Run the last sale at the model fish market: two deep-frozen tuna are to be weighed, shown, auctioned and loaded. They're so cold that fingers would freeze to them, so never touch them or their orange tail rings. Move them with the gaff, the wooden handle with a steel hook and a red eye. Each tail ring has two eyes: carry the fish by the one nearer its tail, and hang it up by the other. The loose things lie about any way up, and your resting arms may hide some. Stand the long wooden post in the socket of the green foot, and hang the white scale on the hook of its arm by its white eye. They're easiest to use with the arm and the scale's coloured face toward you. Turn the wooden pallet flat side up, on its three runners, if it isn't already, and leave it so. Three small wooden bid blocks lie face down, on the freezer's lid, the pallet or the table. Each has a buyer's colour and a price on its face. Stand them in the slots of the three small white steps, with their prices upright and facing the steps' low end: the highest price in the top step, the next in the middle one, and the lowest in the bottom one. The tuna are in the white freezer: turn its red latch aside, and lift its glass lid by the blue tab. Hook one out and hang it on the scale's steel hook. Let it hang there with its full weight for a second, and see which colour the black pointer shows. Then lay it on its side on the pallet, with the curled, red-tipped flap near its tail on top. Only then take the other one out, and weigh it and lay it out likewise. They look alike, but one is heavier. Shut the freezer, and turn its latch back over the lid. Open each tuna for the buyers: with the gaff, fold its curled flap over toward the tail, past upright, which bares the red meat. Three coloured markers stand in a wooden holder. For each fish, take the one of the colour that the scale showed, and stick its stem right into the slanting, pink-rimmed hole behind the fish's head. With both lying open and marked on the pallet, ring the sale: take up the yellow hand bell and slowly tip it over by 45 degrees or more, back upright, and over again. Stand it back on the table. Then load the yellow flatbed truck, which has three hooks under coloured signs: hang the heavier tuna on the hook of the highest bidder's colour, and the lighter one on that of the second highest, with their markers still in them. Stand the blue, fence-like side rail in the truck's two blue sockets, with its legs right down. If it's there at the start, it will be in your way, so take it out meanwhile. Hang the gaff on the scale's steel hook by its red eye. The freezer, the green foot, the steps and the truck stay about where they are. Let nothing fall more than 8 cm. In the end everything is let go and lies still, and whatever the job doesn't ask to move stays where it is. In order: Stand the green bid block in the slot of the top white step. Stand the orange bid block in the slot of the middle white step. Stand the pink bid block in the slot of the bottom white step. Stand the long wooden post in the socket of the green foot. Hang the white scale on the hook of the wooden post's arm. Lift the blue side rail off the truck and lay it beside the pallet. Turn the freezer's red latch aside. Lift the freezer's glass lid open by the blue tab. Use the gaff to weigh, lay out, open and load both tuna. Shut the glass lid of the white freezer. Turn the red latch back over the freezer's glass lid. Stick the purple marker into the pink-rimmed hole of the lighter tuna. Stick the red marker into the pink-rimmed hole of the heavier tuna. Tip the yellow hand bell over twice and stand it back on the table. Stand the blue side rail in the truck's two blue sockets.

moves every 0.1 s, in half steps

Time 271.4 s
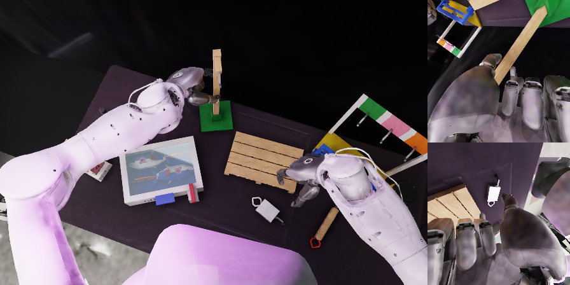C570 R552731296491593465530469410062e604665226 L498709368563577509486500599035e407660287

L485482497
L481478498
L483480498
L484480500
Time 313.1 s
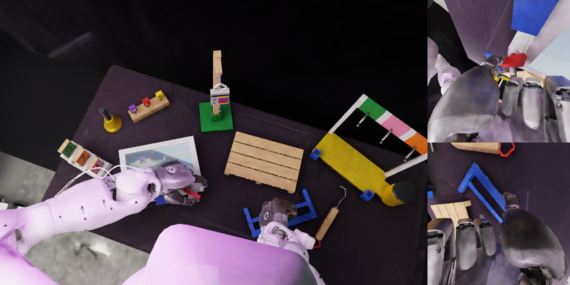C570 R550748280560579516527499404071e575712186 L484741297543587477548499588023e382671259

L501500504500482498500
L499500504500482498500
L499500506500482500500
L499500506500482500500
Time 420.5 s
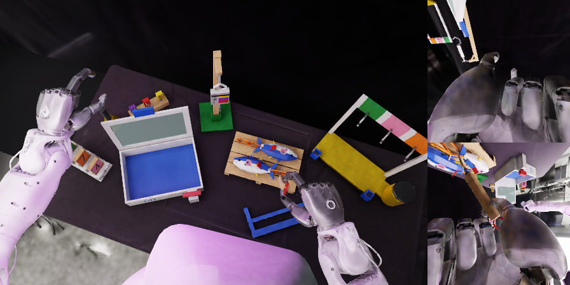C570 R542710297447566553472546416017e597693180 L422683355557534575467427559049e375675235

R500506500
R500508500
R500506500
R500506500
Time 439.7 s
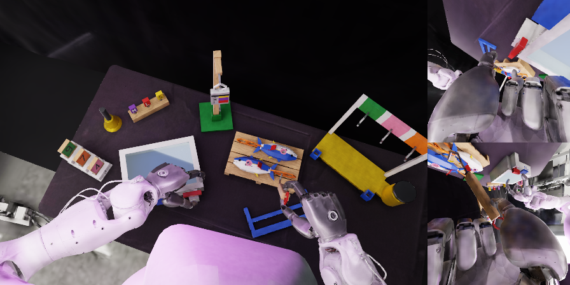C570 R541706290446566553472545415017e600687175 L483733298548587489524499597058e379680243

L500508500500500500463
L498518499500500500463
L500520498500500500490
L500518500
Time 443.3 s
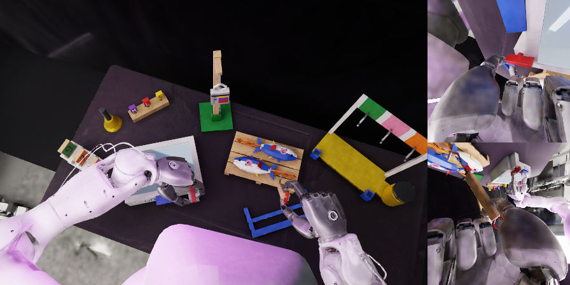C570 R541706290446566553472545415017e600687175 L480736293531587461579499561024e385680256

L498474500500500502512e490476509
L498472500500500500506e490474509
L499480502
L500494500
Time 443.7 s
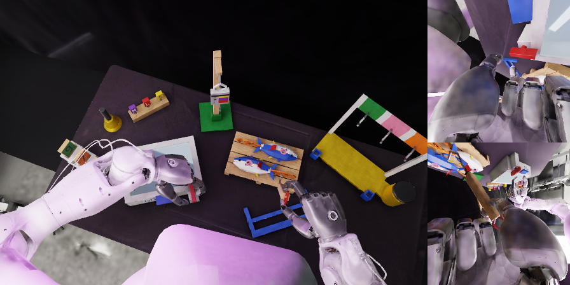C570 R541706290446566553472545415017e600687175 L480732294530587461579499561031e383677257

hold
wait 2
R498496507499500504490e499506506
R487484522494504510490e496516526
R472472536487504513490e495526548
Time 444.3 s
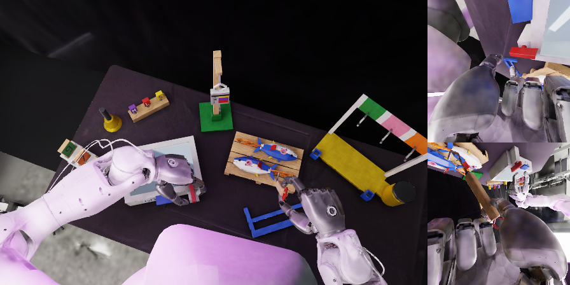C570 R538703293444565551468540414017e599689179 L480732294530587462579499561031e383677257

R456462541482500512490e496526569
R449460537484498510490e497520575
R453464526487494505490e497512566
R468476514492494502490e498506544
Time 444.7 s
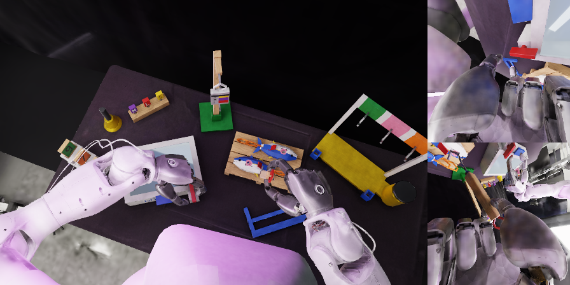C570 R529696300439567542468528409017e598693193 L480732294530587462579499561031e383677257

R487490505e498502517
hold
hold
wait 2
R495504512498500499490e500500516
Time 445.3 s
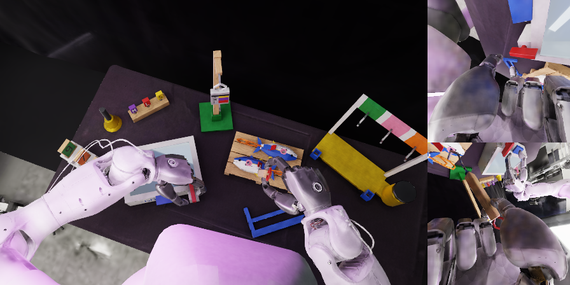C570 R527695301438567541469527409017e598693196 L480732294530587462579499561031e383677257

R482510535493498496490e498500550
R470512548490498494490e495496573
R476508539494498493490e498492558
R490502517e500494525
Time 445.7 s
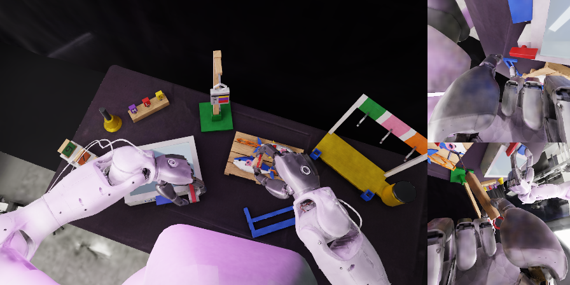C570 R523697309441572537471524407017e598692207 L480732294530587462579499561031e383677257

hold
hold
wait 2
R502510500
R504520501
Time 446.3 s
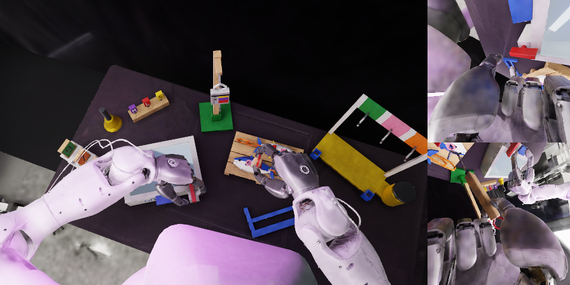C570 R523699309441572537471524407017e598692207 L480732294530587462579499561031e383677257

R504520501
R502518501
R504518501
R506516499
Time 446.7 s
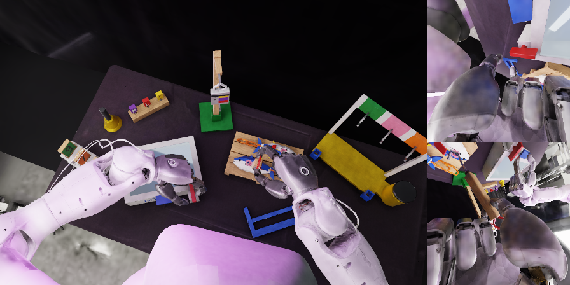C570 R524703309441572537471524407017e598693206 L480732294530587462579499561031e383677257

R510510498
R512506497500498502490
R516502496
R519498495
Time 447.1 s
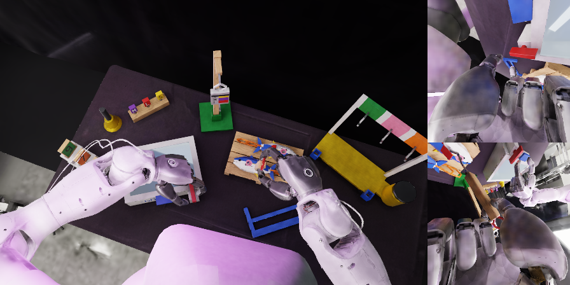C570 R527704308440571536472524407017e599691203 L480732294530587462579499561031e383677257

R519492495
R518486496
R519484493
R521486493
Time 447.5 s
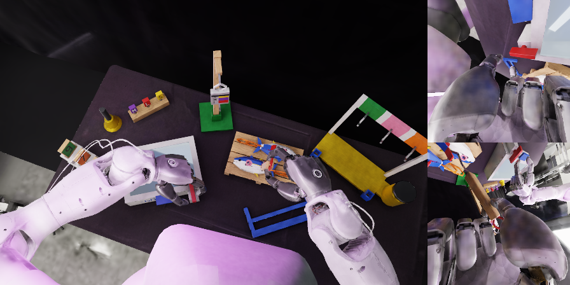C570 R531701307440571537472524407017e601689201 L480732294530587462579499561031e383677257

R523490492
R523494492
R514498497
R514500497
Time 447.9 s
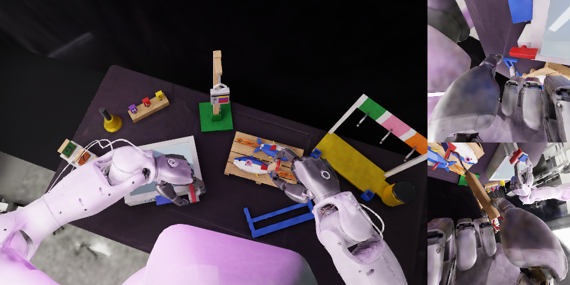C570 R535700306440571536472524407017e603686199 L480732294530587462579499561032e383677257

R519502493
R516502496
R514504497
R514504497
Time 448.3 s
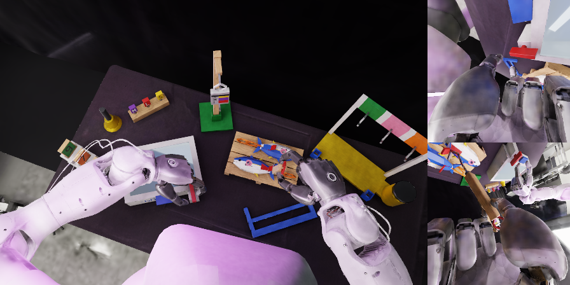C570 R539701305440571537472524407017e604684197 L480732294530587462579499561032e383677257

R508502498
R500494500
R496486501
R494480501
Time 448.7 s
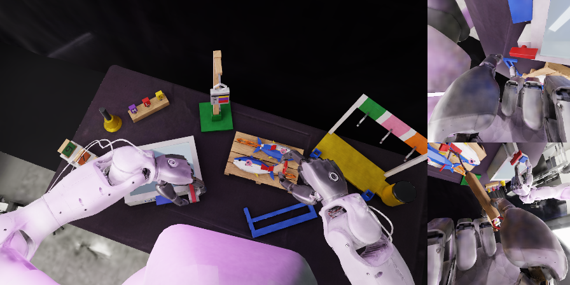C570 R539699305440571537472524407017e605684197 L480732294530587462579499561032e383677257

R492480502
R490480502
R490480502
R494486501
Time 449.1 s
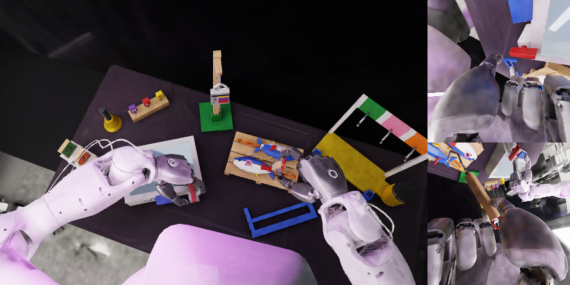C570 R537695306440571537472524407017e604684198 L480732294530587462579499561032e383677257

R496492501
R498496500
hold
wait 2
R506504517e501496512
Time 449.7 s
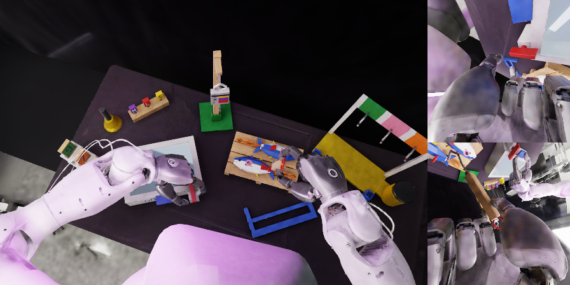C570 R537694306440571536472524407017e604684200 L480732294530587462579499561032e383677257

R526514556500504500490e502488541
R541518583500508500490e503480557
R533510568502506500490e501480547
R513502528e501490520
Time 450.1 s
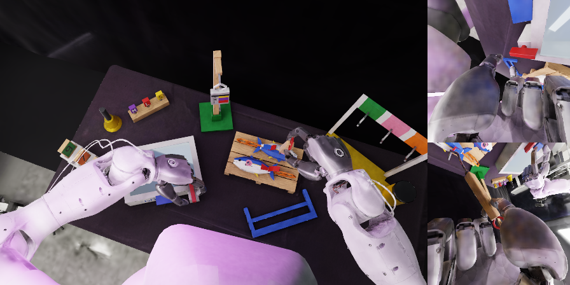C570 R543697320442571539468524408017e605681209 L480732294530587462579499561032e383677257

R501500504
hold
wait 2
R500510502
R499520502500498498490
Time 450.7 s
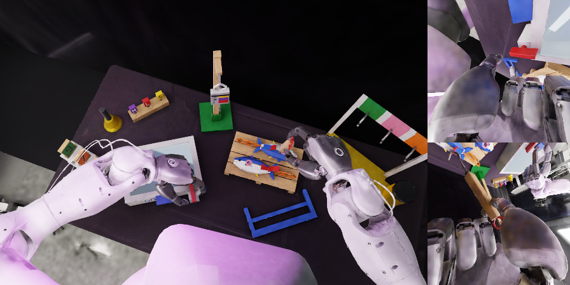C570 R543698320442571539468524408017e605681209 L480732294530587462579499561032e383677257

R499522502
R499520502
R497518503500498500490
R495516503
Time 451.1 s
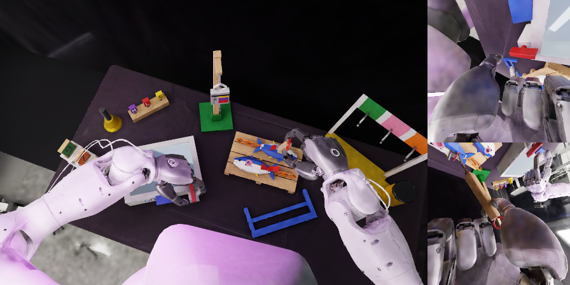C570 R543703321442572538470524408017e604682210 L480732294530587462579499561032e383677257

R493512504
R491508504
R487502505
R481498507
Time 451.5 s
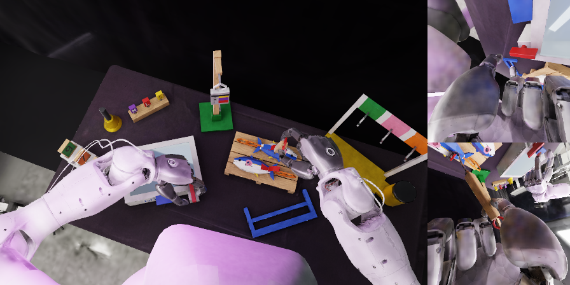C570 R540704322441571538470524408017e603683211 L480732294530587462579499561032e383677257

R481492505
R482486504
R481484507
R479486507
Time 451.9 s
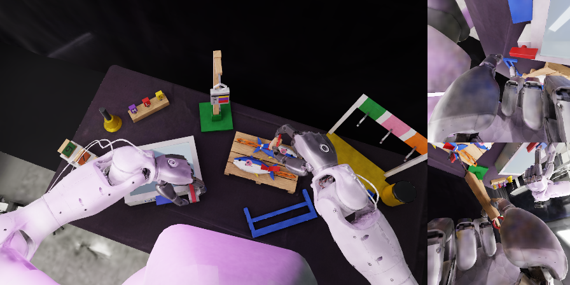C570 R536701323442572538470524408017e601684214 L480732294530587462579499561032e383677257

R477490506
R477494506
R486498503
R486502503
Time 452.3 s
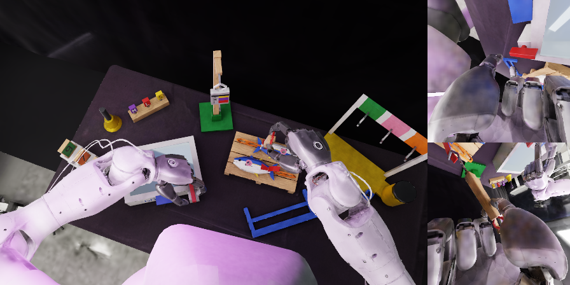C570 R532700324441571538470524408017e600685217 L480732294530587462579499561032e383677257

R483502506
R485502506
R486504503
R486506503
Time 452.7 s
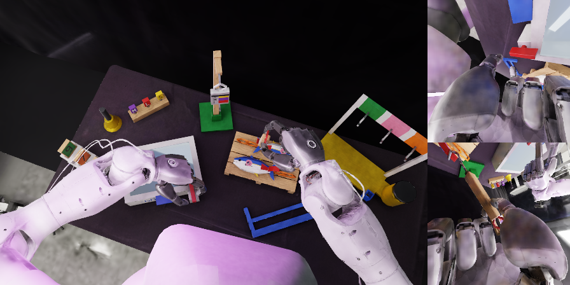C570 R529700325441572538470524408017e599686218 L480732294530587462579499561032e383677257

R493504504
R500492502
R504484499
R508482498
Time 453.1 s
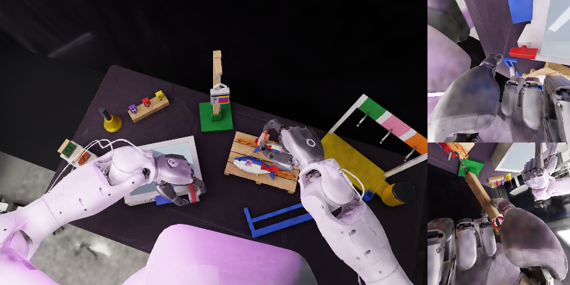C570 R529698325441571538470524408017e598686219 L480732294530587462579499561032e383677257

R508482498
R510482498
R510482498
R508486498
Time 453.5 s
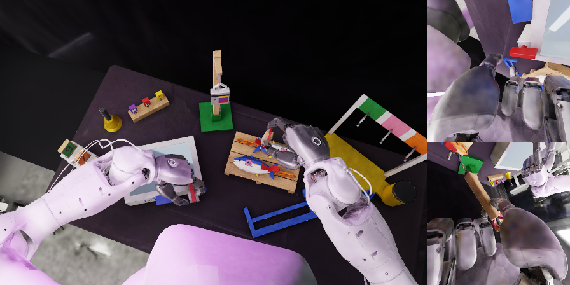C570 R530694325441571538470524408017e600684219 L480732294530587462579499561032e383677257

R504492499
hold
hold
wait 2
R566500511496518501490e514488480
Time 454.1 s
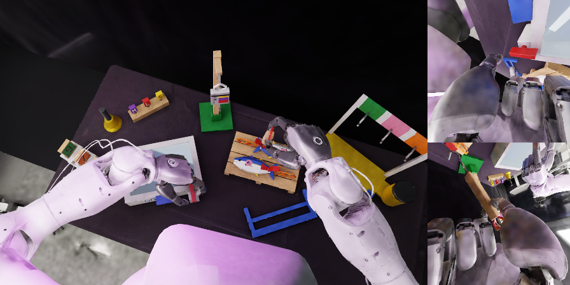C570 R533694325442572539467524409017e601683217 L480732294530587462579499561032e383677257

R711492521489558505490e540464437
R808478508487584507490e552444407
R748474486491566504490e538450425
R600488488496528501490e513478468
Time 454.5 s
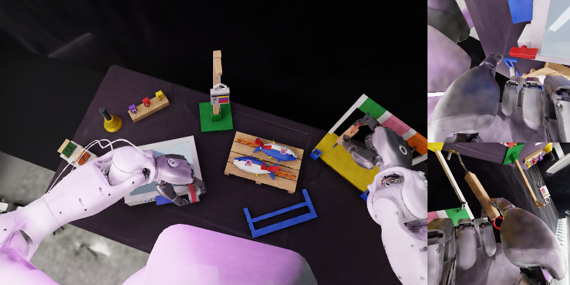C570 R581690326462573556429515432017e609674203 L480732294530587462579499561032e383677257

R516500498
hold
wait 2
L490506527502492508500e501498506
L461518596507472527500e509494520
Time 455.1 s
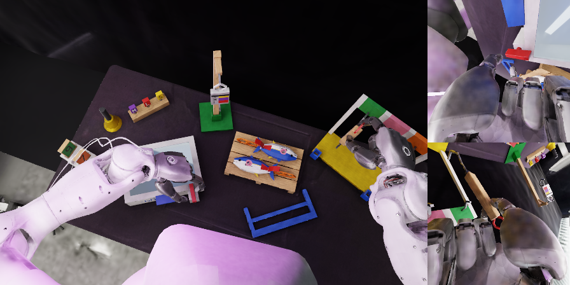C570 R582690326463573557428515433017e609674203 L479732296529588463578501563032e383677257

L421518667513450546500e517488535
L384502701516436558500e521480544
L363480691516434558500e521476546
L371464648513446546500e518476539
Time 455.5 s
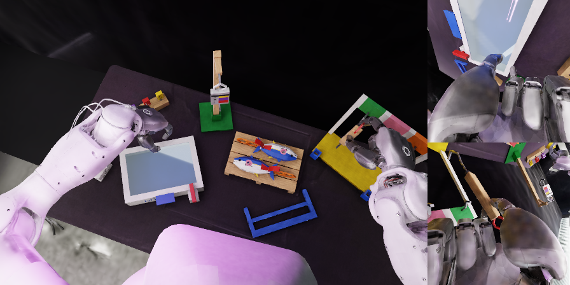C570 R582690326463573557428515433017e609674203 L452732339500598481533518593032e388672267

L416468586507466529500e512482524
L470484530502488510500e507494511
L497496505
hold
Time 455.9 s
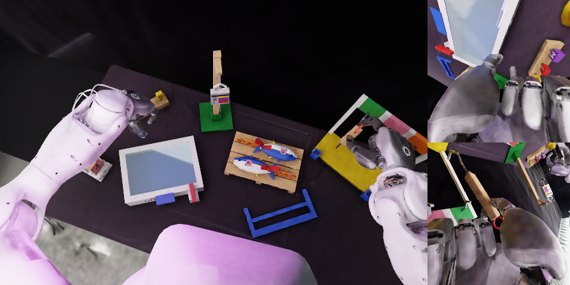C570 R582690326463573557428515433017e609674203 L445730346493598483522518596032e389671269

hold
hold
L498502509502496501500e505504503
L489510531506486507500e514510509
L477518557511474512500e527516518
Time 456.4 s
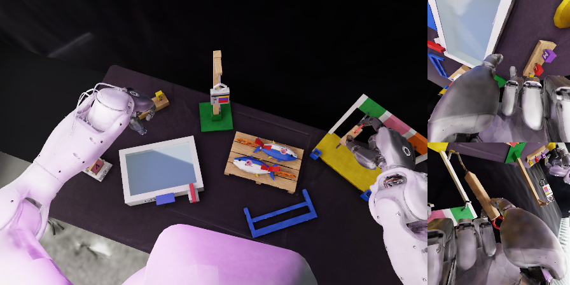C570 R582690326463573557428515433017e609674203 L443731352491599486513515598032e391672271

L468520572514464517500e536520522
L462522573515460519500e543522527
L462520563513462520500e545522524
L465516550511466520500e542518523
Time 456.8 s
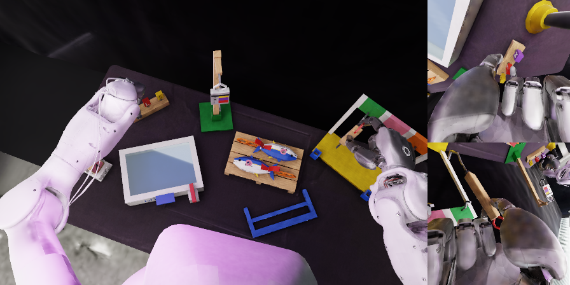C570 R582690326463573557428515433017e609674203 L434736366479597492483504598032e400677276

L472512536508472517500e535512516
L484506518506484509500e521506509
L497502505503496503500e507502502
hold
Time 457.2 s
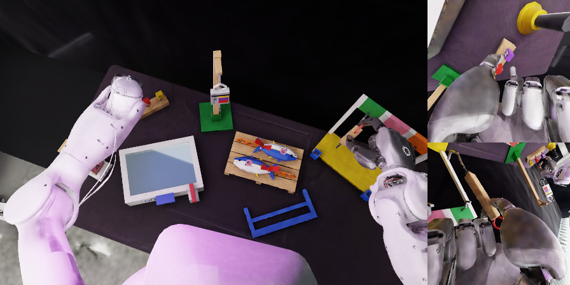C570 R582690326463573557428515433017e609674203 L431737370474596493473500596032e404678278

hold
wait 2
L498510499500498500500
L495520497500496500500
L495526497
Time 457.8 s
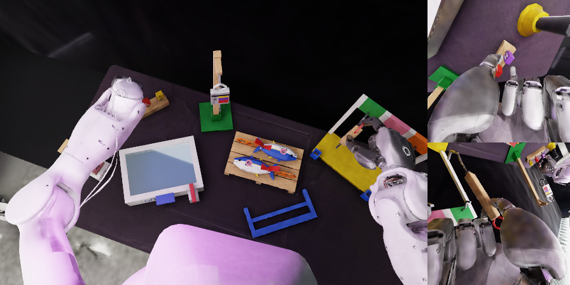C570 R582690326463573557428515433017e609674203 L430740370474596493471500596032e404679277

L495524497
L497518497
L498514499
L498514500
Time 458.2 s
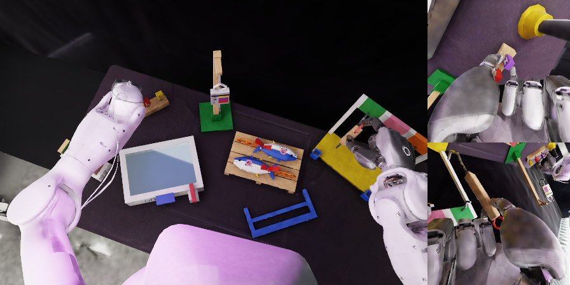C570 R582690326463573557428515433017e609674203 L430744369474596493471500596032e405680277

L500508500500500500467
L502502500500500500467e505510497
L500500500500500500492
L501502498500500498492
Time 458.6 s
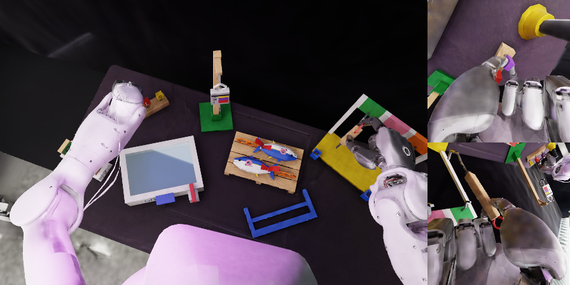C570 R582690326463573557428515433017e609674203 L430744369474596493471500596011e405681277

L500500500500500500492
L500500500
hold
L500488500
